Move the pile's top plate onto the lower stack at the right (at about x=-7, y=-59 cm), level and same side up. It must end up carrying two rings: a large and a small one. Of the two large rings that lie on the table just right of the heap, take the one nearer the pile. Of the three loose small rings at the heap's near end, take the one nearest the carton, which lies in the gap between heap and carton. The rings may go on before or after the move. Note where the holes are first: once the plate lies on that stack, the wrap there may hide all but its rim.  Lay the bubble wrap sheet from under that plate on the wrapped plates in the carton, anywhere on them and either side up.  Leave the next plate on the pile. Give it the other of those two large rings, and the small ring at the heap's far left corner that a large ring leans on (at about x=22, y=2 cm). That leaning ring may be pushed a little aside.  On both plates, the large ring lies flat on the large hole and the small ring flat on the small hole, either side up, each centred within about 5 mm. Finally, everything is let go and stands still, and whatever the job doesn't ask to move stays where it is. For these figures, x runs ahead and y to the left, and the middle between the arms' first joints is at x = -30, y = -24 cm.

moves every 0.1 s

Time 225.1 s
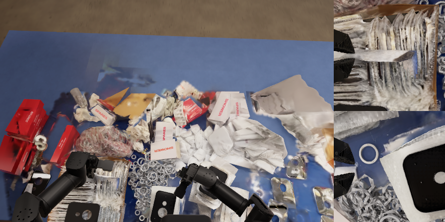C561 R524857337487598517413481546017e594770270 L403832336491600497487496401009e388727264

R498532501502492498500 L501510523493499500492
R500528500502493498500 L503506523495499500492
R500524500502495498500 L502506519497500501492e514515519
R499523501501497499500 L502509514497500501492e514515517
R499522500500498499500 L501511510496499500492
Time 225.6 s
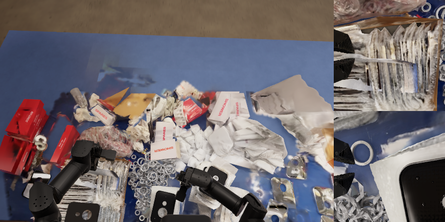C561 R524870337488598518409482537017e589771272 L403835346490599490488488401009e396734275

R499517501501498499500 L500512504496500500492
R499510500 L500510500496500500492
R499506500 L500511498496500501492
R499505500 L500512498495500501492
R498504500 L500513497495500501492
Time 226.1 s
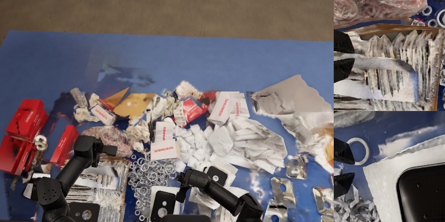C561 R524875337488598518409482536017e587771273 L404837351489598486488485402009e401737281

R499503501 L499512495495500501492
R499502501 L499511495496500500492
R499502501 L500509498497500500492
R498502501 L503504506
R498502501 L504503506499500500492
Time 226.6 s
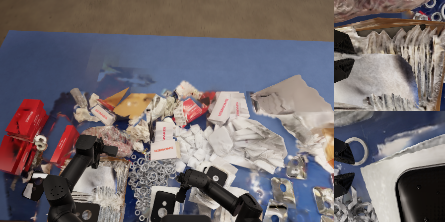C561 R524877337488598518409482536017e586772273 L403842349488597480489479403009e405739284

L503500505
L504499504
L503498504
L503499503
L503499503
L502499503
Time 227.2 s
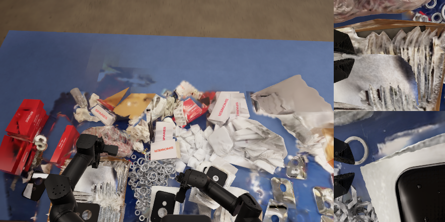C561 R524877337488598519408482536017e585772273 L403842350488597480489479403009e406739285

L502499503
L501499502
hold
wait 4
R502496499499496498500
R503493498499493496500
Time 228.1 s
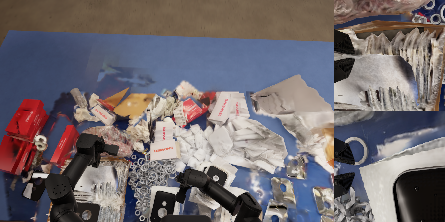C561 R524876336489598517407484532017e585771274 L404841350488597480489479403009e407739286

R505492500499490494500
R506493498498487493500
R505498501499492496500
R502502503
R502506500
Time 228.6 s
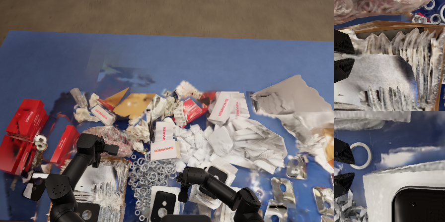C561 R526875336494599514403491521017e584768278 L404841350488597480489479403009e407739286

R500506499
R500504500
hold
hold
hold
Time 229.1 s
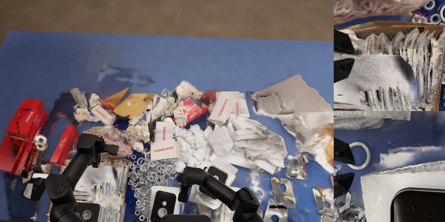C561 R526876336494599514403491521017e583769278 L404841350488597480489479403009e407739286

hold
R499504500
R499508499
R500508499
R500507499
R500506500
